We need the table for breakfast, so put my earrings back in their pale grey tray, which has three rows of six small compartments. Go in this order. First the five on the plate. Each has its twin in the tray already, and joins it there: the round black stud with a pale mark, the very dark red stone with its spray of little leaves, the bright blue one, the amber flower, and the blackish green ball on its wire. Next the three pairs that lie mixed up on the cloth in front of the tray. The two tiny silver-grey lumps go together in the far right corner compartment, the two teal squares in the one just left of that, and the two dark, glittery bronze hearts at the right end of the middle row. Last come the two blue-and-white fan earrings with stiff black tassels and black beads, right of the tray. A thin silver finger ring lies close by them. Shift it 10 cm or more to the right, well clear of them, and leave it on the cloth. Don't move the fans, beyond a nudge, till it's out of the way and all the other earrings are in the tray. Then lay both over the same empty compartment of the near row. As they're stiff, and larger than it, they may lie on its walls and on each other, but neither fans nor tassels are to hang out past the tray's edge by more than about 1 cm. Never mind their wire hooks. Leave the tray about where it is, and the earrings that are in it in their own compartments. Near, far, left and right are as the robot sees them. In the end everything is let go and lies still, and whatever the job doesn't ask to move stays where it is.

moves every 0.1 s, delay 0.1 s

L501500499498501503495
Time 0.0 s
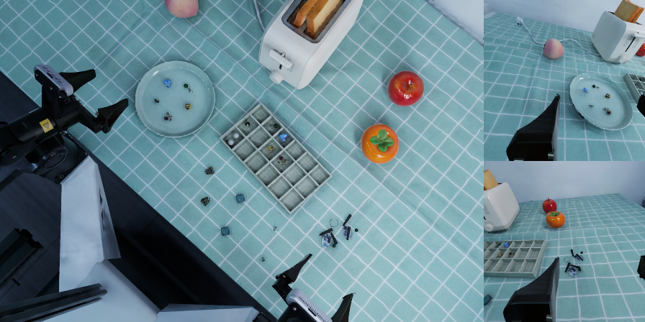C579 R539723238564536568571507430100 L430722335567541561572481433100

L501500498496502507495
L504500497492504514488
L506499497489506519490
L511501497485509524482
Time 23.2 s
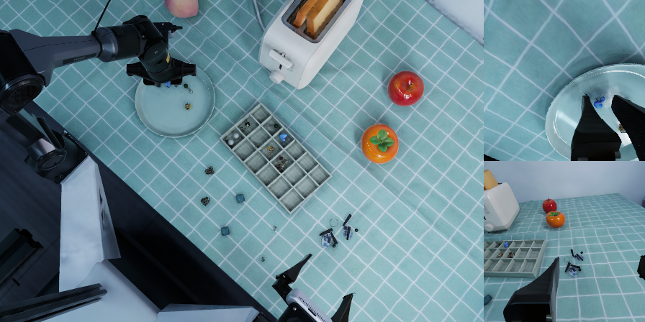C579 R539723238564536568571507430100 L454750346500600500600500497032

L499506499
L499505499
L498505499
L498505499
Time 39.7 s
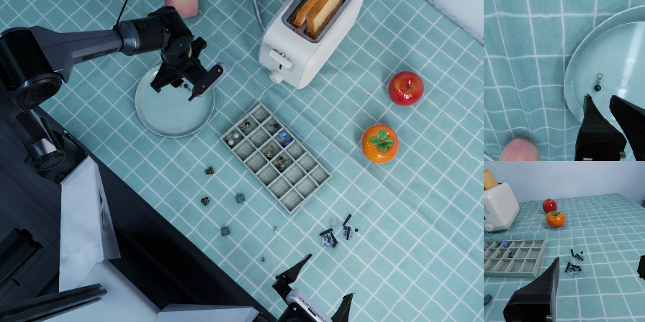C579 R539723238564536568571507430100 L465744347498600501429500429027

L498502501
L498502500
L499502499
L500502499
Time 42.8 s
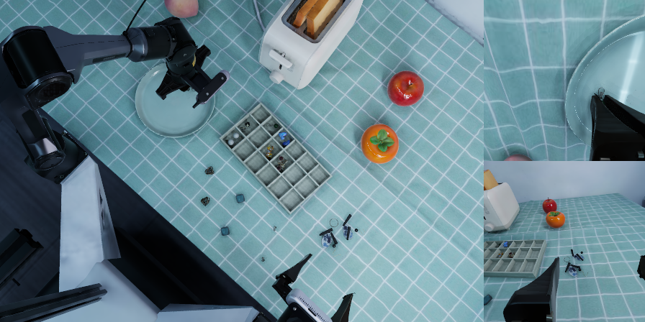C579 R539723238564536568571507430100 L467751345500600502429501429008

L510472493499499500492
L525460489500498497492
L549460481502495492492
L564465473502492489492
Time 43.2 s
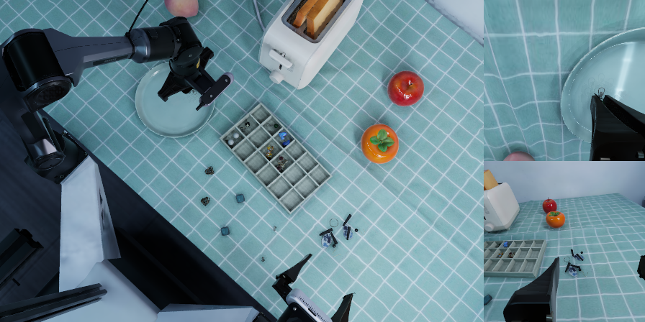C579 R539723238564536568571507430100 L470746341497600500429498429008

L572475468502490487492
L574485466501490488492
L569492469500490489492
L564495472500491489492
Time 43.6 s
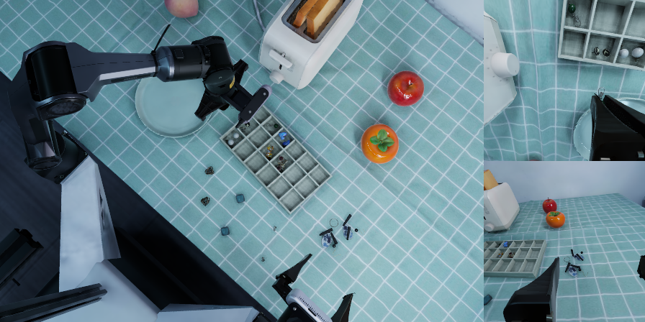C579 R539723238564536568571507430100 L492740330508600502436507424008

L554497478500492490492
L547499483501493491492
L537500490501495492492
L528500495501497493492
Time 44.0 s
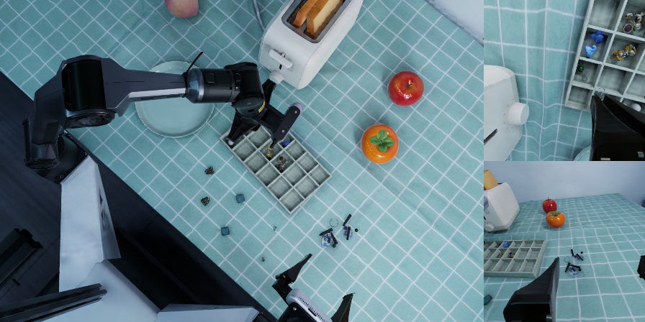C579 R539723238564536568571507430100 L506744320512599502442509419008

L519499501501498494492
L514497504502499494492
L512494505502499495492
L511492505501499495492
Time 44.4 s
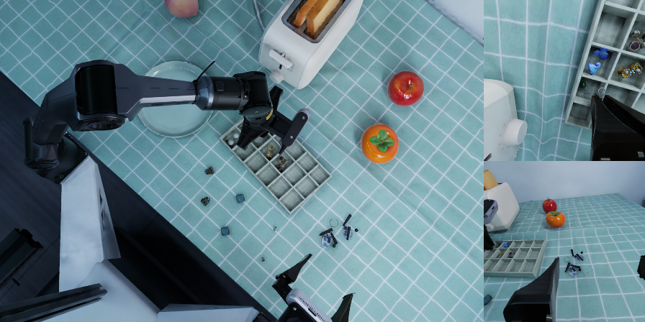C579 R539723238564536568571507430100 L510747319514599503443510418008

L509491505501499495492
L509490505501500495492
L509490505501500495492
L509490505501499495492
L509491504501500496492
L507492504501500496492
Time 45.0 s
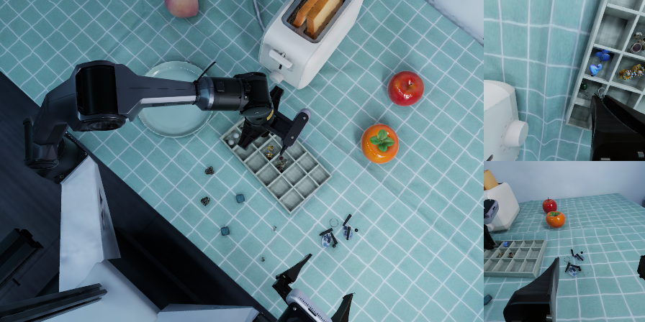C579 R539723238564536568571507430100 L511747319515599503444511418008

L504494503
L501496502
L500497501
L499497500
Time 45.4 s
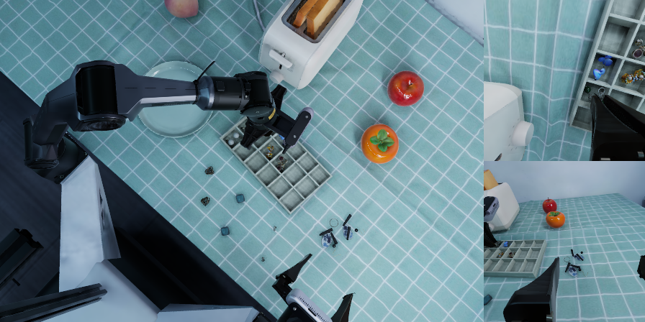C579 R539723238564536568571507430100 L512746319518598503444513418008

L499497500
L499499500
hold
hold
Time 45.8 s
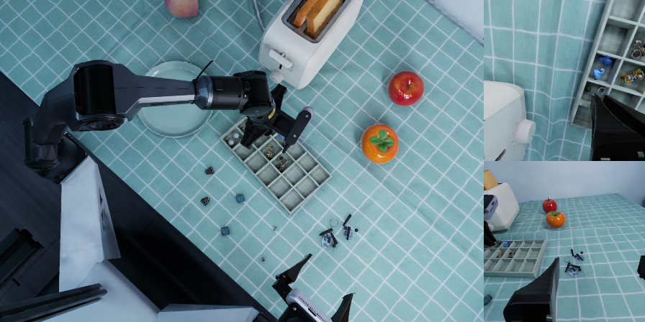C579 R539723238564536568571507430100 L513745319518598504444513418008

hold
L499501500500500501514
L499501500500500501507
hold
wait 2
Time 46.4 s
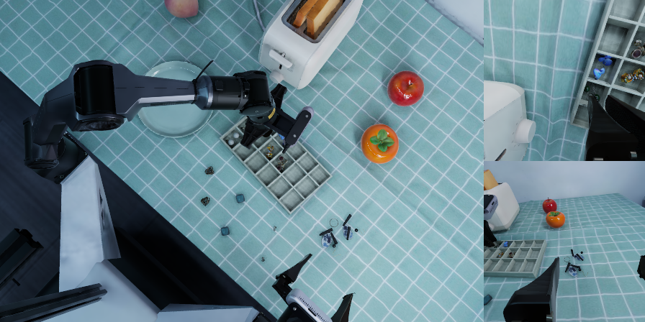C579 R539723238564536568571507430100 L513745319518598504444514418015

hold
hold
R498501502496498502495 L500491500
R495502504493496505495 L500482500
R491503508486492509487 L488467504499494500500
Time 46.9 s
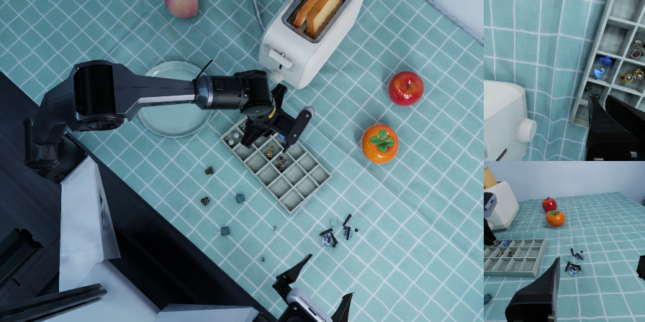C579 R539724238564537568571507430098 L513744319518598504444514418015

R487504512480489512489 L476455507499489499500
R483507517474485514481 L455454514498477498509
R481510520470483515486 L438460520497468498509
R478513523467481514480 L426473523496462498516
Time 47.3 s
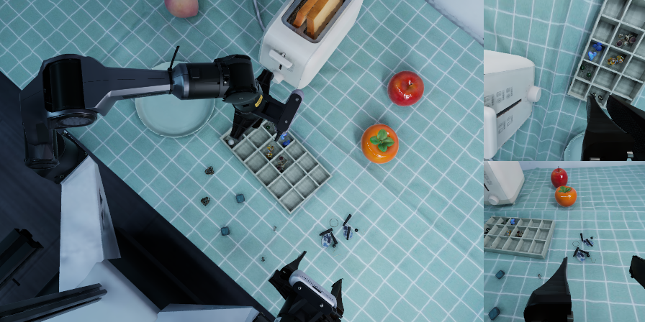C579 R534725242547562563579503439076 L504729322519598505457513411021

R476516524466480514486 L422480524496459497512
R474521524466480513480 L422487524496457496515
R473524524466479512486 L424490525497456495510
R471526521468480511482 L425495525497456495510
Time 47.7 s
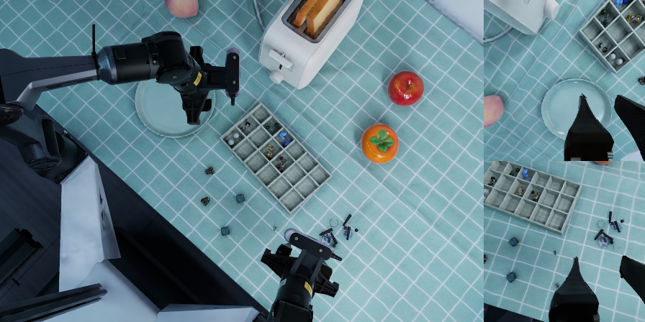C579 R527730250522588542591497458051 L476722331517598510501510400041

R472527519470482509488 L424498525497457495506
R475525514474485507487 L429503523497460495500
R478524509477487506492 L435506521497464496500
R483517505483490505493 L447510517497471497500
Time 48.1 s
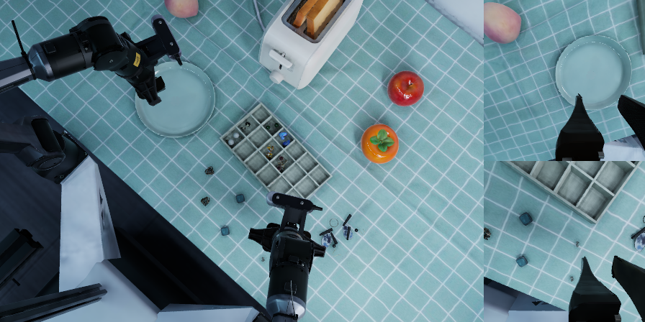C579 R519739257506599513597497477032 L450720339515598515547506412049

R486513503487492504500 L456512514498476497500
R491507500492495502500 L471513508498484497500
R495503499496497501500 L482513506499490497500
R497501498 L493509503500495497500
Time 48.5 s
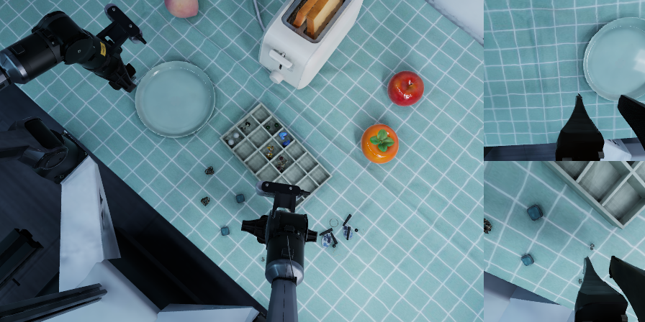C579 R516743259502600501599498485027 L435724344512598516568504427049

R498500498 L498505502500498497500
R498500498 L501502501
R498500498 L502501500
L502501500
